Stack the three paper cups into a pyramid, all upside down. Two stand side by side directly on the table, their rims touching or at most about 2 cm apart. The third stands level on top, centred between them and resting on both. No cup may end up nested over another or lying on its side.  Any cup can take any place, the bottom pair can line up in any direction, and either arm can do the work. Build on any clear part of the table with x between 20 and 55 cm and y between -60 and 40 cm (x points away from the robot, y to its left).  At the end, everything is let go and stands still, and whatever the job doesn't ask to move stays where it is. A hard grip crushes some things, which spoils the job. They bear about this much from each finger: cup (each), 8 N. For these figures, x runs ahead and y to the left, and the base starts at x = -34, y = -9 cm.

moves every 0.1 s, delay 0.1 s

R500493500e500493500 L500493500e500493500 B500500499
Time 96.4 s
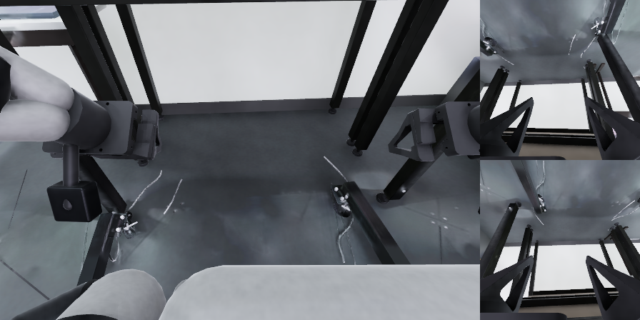C546 R571557315493583555400496493089e618553233 L454556315503583556400501504089e410552232

R499485500e500485500 L501486500e500486500
R498484500e500482502 L502485500e500483501
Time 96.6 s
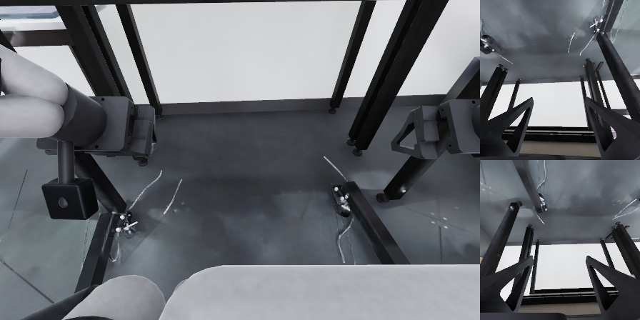C546 R572552315494582557400497494089e618551233 L454551315502581558400501503089e410551232

R497488500e500480500 L502490499e500482499
R498482500e500476499 L501484499e500478499
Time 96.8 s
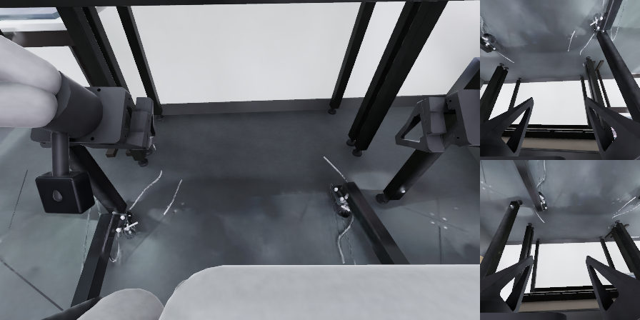C546 R572553315494583556400496495089e618550233 L454552315503582557400501503089e410550232

R497479499e500476500 L501480499e500478499
R498479499e500478500 L502476500e500478500
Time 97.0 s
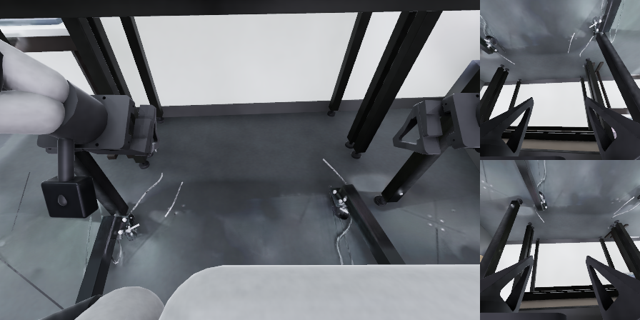C546 R572554315494583555400497494089e618551233 L454554315502583556400501503089e410551232

R499479499e500479500 L502479500e500478500
R499480500e500478499 L501481500e500479499
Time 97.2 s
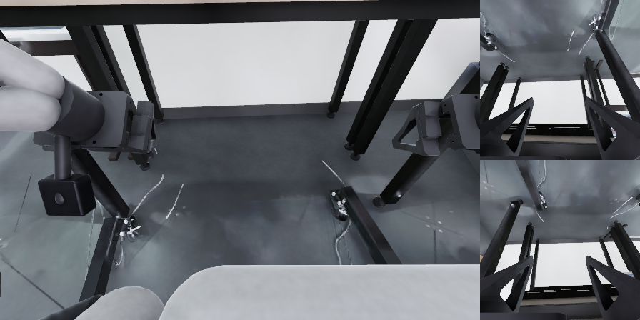C546 R572554315494583555400496494089e618550233 L454551315502582558400501503089e410550232

R498479500e500475499 L501482499e500477498
R498478499e500476500 L502480499e500477499
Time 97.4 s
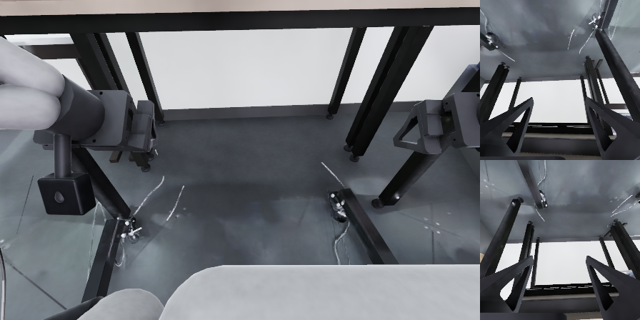C546 R572554315494583555400497494089e618551233 L454554315503583556400501503089e410550232

R499479499e500477500 L502477500e500478500
R499478499e500478500 L502479500e500479500
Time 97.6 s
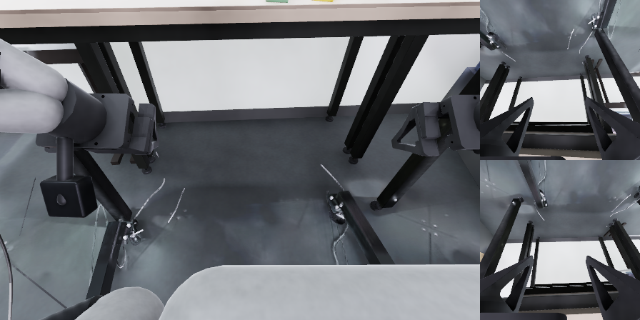C546 R572555315494583555400496494089e618551233 L454553315502583556400501503089e410551232

R498478500e500478500 L502480499e500479500
R498478500e500478500 L501480499e500479500
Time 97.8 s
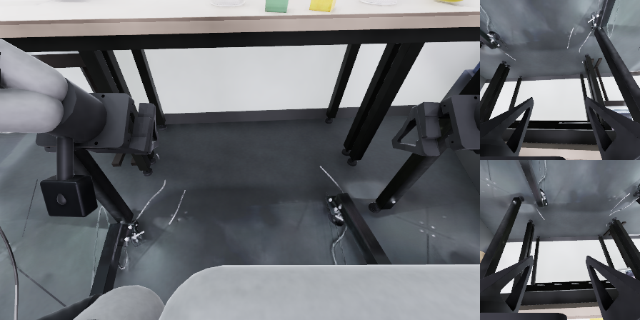C546 R572554315494583555400497494089e618551233 L454553315502582557400501503089e410550232

R498479500e500477499 L501481500e500479499
R498479499e500475498 L501482500e500477499
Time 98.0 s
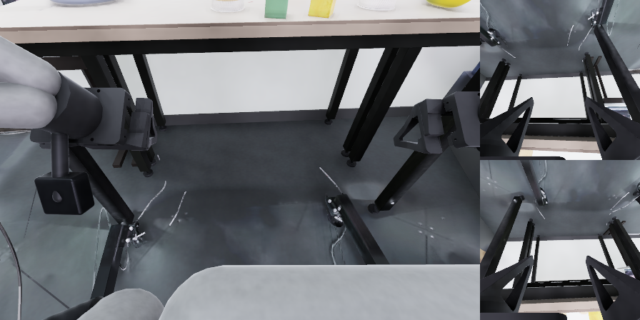C546 R572553315494583555400497494089e618550233 L454553315503583556400501503089e410550232

R498478499e500476499 L502480499e500477499
R499479499e500478500 L501477500e500478499
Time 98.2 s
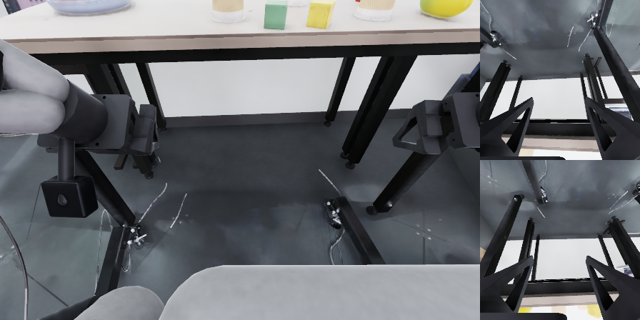C546 R572554315494583555400497494089e618551233 L454554315503583556400501503089e410551232

R499479500e500478500 L502479500e500478500
R499480500e500477499 L501481500e500478499
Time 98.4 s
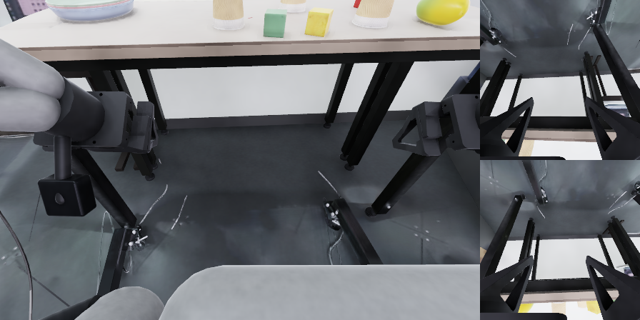C546 R572553315494583555400497494089e618550233 L454551315502582558400501503089e410550232

R498479500e500475499 L501481499e500477499
R498478500e500476500 L502480499e500477500
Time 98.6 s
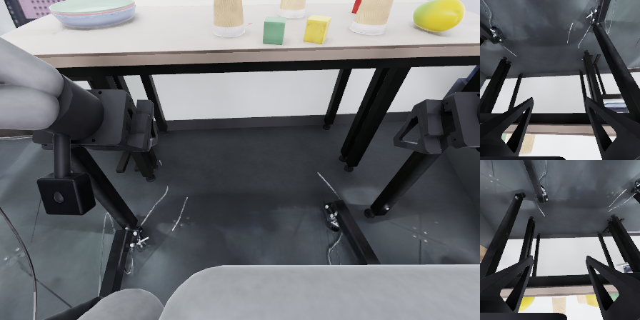C546 R572554315494583555400497494089e618551233 L454554315503583556400501503089e410551232

R498479499e500477500 L502478499e500478500
R498480499e500478500 L502479499e500478500
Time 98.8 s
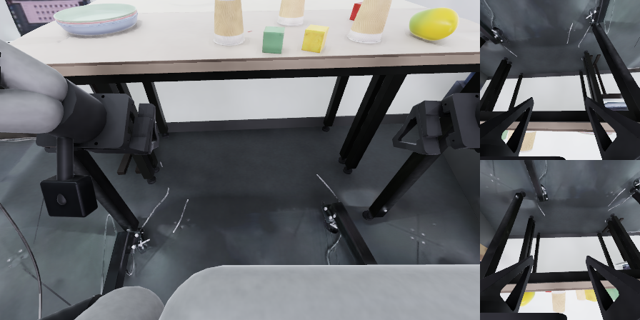C546 R572554315494583555400497494089e618551233 L454553315502583556400501503089e410551232

R499478499e500478500 L502480500e500478500
R499478500e500478500 L502479500e500479501
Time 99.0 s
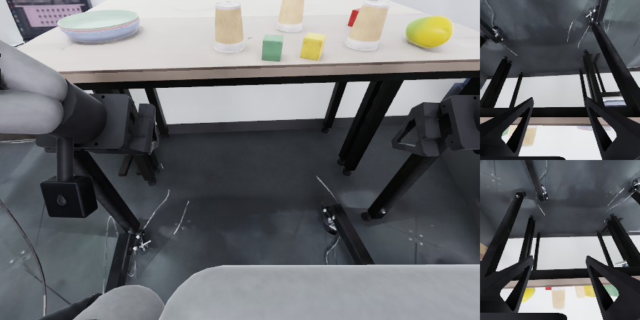C546 R572555315494583555400497494089e618551233 L454554315502583556400501503089e410551232

R498479500e500478500 L502480500e500479500
R498480500e500477499 L501481499e500479499
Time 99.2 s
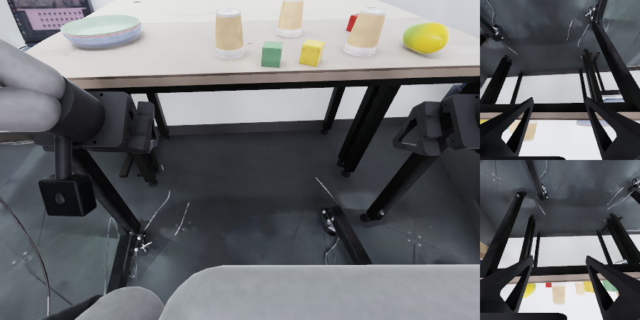C546 R572554315494583555400497494089e618550233 L454552315502582557400501503089e410550232

R498479500e500476499 L501481499e500478499
R498478499e500476500 L501479500e500477500
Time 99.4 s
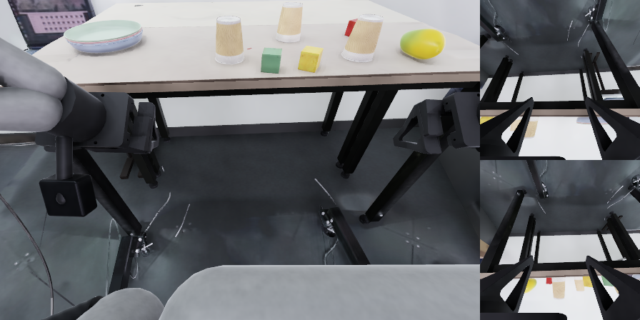C546 R572554315494583555400497494089e618551233 L454553315503583556400501503089e410551232

R498480499e500477499 L500478500e500478499
R498479500e500475498 L501481499e500477498
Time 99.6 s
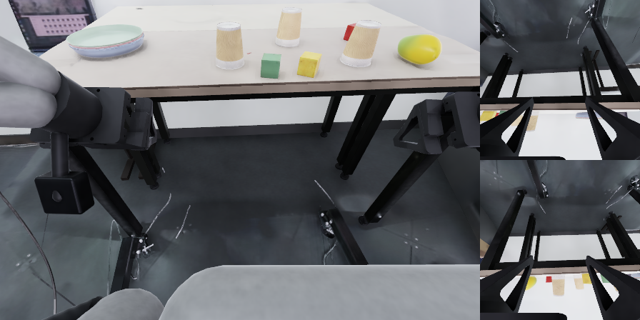C546 R572553315494583555400497494089e618550233 L454553315503583556400501503089e410550232

R498478500e500476499 L502480499e500477499
R499479499e500478500 L502477500e500478500
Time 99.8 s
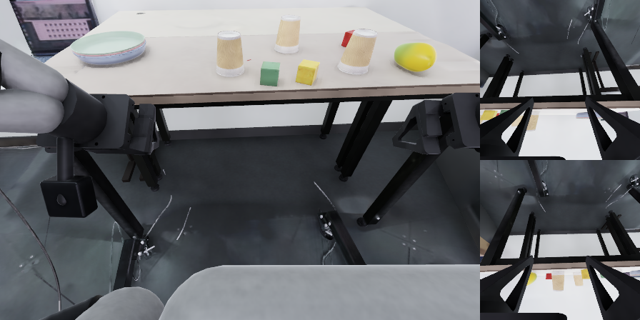C546 R572554315494583555400497494089e618551233 L454553315502583556400501503089e410551232

R499480500e500477498 L501480500e500478499
R498478500e500475498 L501481499e500477498
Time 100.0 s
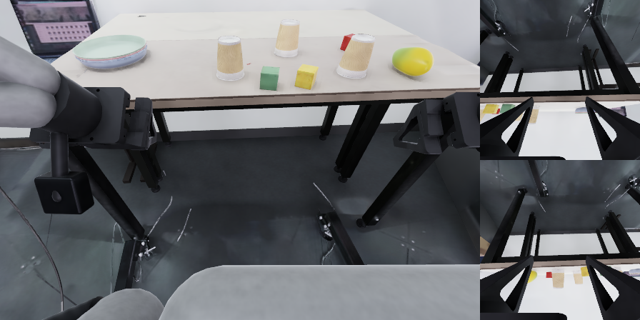C546 R572554315494583555400497494089e618550233 L454552315502582557400501503089e410550232

R498478499e500476499 L502480499e500477499
R498479499e500478499 L501477500e500478500
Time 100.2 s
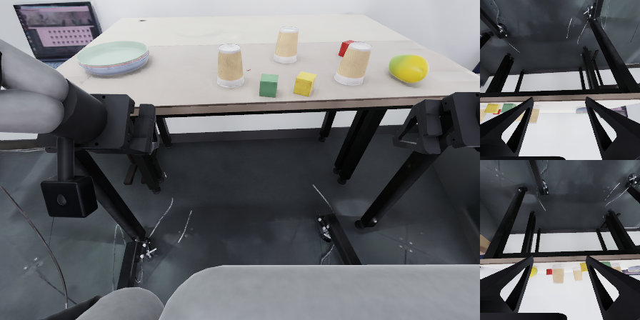C546 R572554315494583555400497494089e618551233 L454554315503583556400501503089e410551232

R499479500e500478500 L502479500e500478500
R499479500e500477499 L501481500e500478499
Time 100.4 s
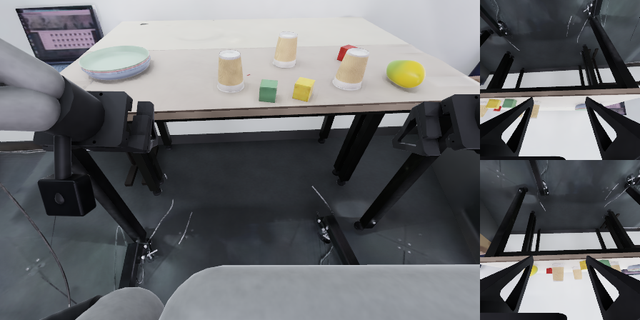C546 R572553315494583555400497494089e618550233 L454551315502582557400501503089e410550232

R498479500e500475498 L501481499e500477498
R498478499e500476499 L502480499e500477500
